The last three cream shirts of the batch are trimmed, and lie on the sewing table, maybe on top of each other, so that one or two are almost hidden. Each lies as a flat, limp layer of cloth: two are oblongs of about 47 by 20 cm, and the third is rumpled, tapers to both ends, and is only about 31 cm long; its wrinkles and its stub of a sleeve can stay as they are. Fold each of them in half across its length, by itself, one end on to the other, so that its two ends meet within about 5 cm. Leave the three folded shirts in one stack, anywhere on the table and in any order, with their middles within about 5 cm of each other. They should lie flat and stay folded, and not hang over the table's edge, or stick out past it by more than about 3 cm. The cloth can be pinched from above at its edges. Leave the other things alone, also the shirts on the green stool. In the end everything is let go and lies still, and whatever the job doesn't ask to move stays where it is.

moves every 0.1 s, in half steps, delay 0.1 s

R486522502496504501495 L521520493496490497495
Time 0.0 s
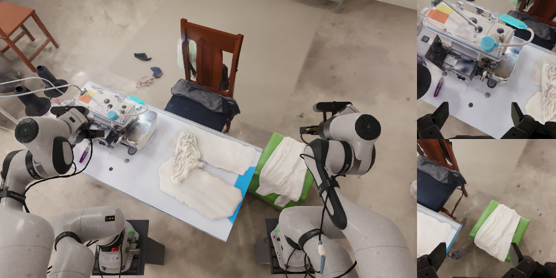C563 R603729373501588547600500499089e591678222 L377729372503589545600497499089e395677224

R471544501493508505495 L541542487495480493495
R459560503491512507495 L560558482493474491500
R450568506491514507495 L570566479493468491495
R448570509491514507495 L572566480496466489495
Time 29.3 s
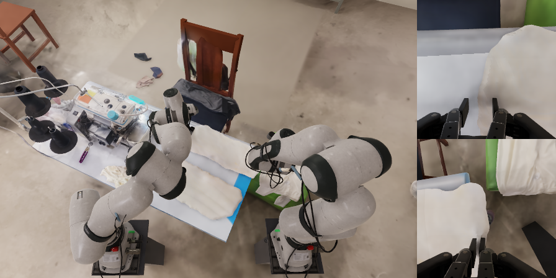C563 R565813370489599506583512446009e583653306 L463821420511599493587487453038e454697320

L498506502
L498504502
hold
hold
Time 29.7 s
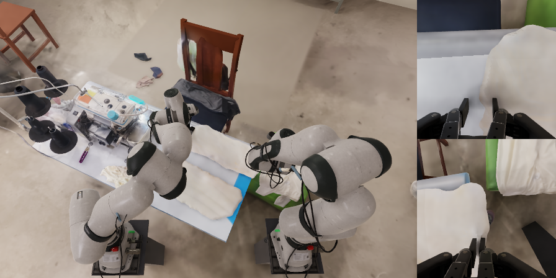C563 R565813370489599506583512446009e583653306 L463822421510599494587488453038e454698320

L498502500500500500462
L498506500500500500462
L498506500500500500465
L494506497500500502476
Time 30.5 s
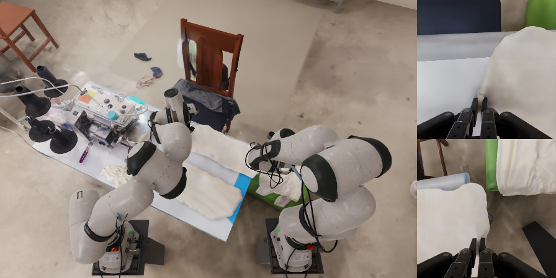C563 R565813371489599506583512446009e583653305 L463822422511599494587488452010e454698320

L495504493
L495504493
L495502493
L495502493
L495502493
L495502493
R496486501 L499474492
R493472505 L504444488
R487466506 L511416486
R484464510 L515390480
R487472508 L516396476494496499490
R483478507 L519388469492494497490
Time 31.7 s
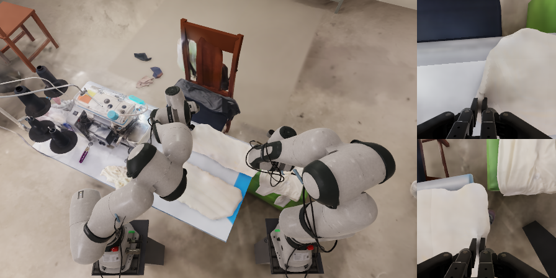C563 R564809371489599507583512445009e583652301 L464816423509600497586491450010e455696318

R478482509 L520386465491494494490
R476486508 L520392463492494497490
R470486509 L523386461492492497490
R466488510 L523382459492492497490
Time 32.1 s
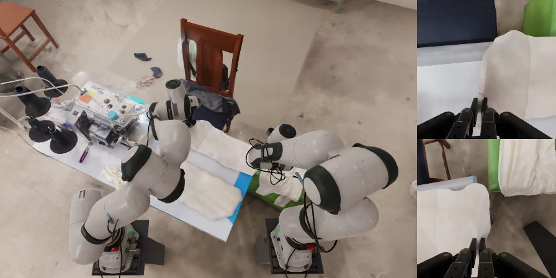C563 R563806372490599507582512445009e583652298 L467804423509600497586491449010e453691314

R466488510 L521382459492494497490
R462488512 L521378459492494497490
R459488513 L523376457492494497490
R459488513 L523378459492494497490e472446461
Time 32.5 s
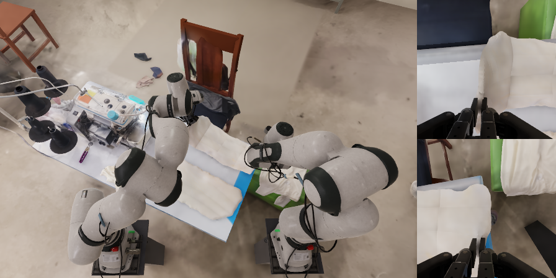C563 R560804374490599507582513444009e582651297 L471791421509600497586491450010e451685309

R459490513 L523376461492494497490e472450463
R462492512 L520376463492494499491
R462494512 L518376466492494499491
R460496511 L515374468492494499491
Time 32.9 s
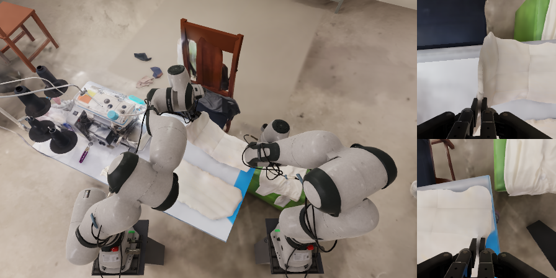C563 R556803376490599507582513444009e582651297 L475777418510599497586490450009e449680305

R460498511498496498492 L512374467492494499491
R458500511 L509374469492494499491
R437514512493494493492 L486390463492492499491
R419528513488492486492 L464408460492490499491
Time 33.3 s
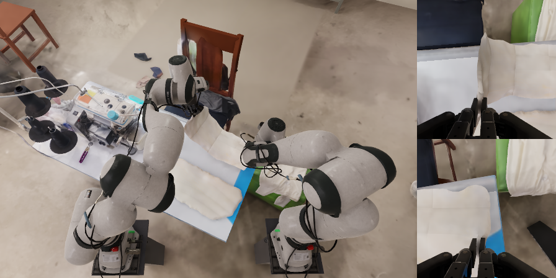C563 R552801377491599508583511445009e581652297 L477763416510599497586490450009e447676302

R427554512488492488492 L462460461492490499491
R441574510491494494492 L467502466492490497491
R458584507492498501492 L477532468492492497491
R468578507493498505492 L482536475494494499491
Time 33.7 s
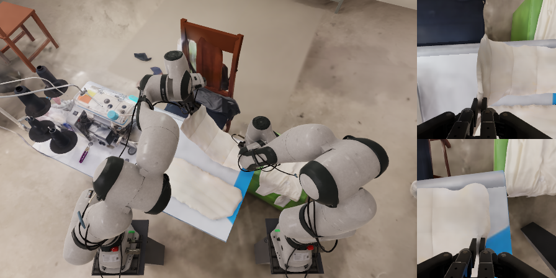C563 R546805378499600504585503447009e581653304 L474758414509599496587490452009e444673300

R472568511497498506492 L491532482496494497491
R473558514 L496524487497496495491
R475548514 L498520489499496496491
R476542512 L497516491
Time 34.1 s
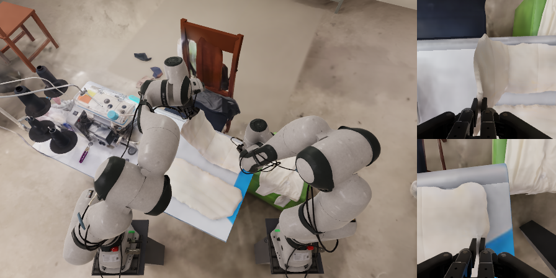C563 R545813377499600501585501447009e581656314 L473764412509600495588490453009e445674300

R476540512 L497514493
R476538512 L497512493
R476538510 L497512493
R476536510 L497512493
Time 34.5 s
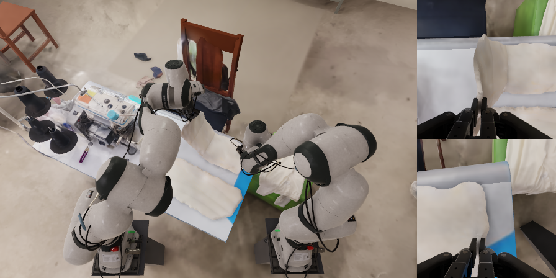C563 R545816377499600501585501447009e581658318 L473767412509600495588490454009e446674299

R476530510 L497506493
R476524510 L497502495
R478520512 L495498495
R478518512 L495496495497500495491
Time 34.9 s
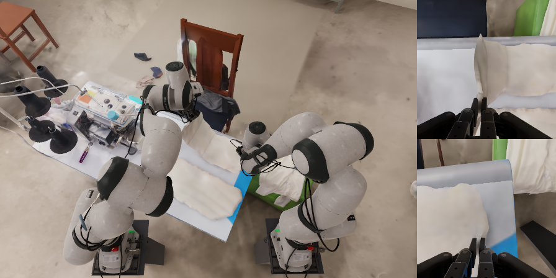C563 R545818378499600501585501448009e580659320 L473769412508600496588491454009e446675299

R480516509 L497494493497500495491
R487514506 L497494493497500495491
R493508503 L497494493497500495491
L499494492
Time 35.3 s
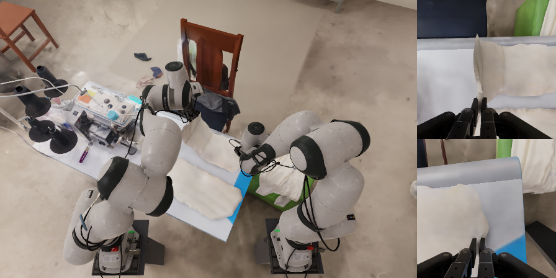C563 R542820379497600502585503448009e580661323 L472769412509600496588490454009e446675300

L499494492
R502496500 L501492492
R502496498 L501494492
R502496498 L501494492
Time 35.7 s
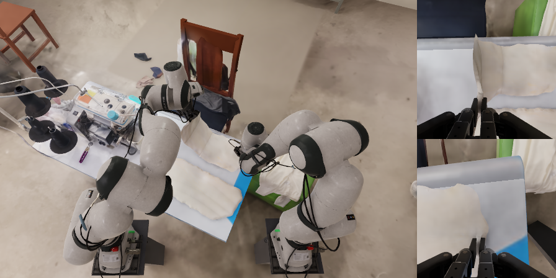C563 R542821379497600502585504448009e580661324 L472769412510599495588489454009e446675300

R502496498 L501498494
R502496498 L499500494
R502496498 L499500494
R502496498 L499502496
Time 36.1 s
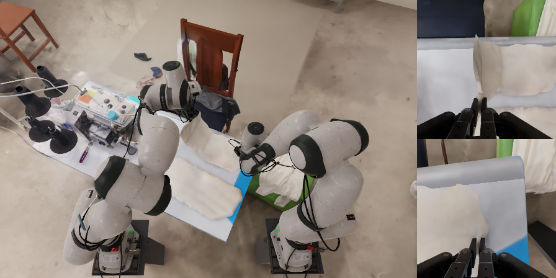C563 R542821379497600502585504448009e580661324 L472768412511599495588488454009e445674300

R502496498
R502496498
R502496498
R502496498
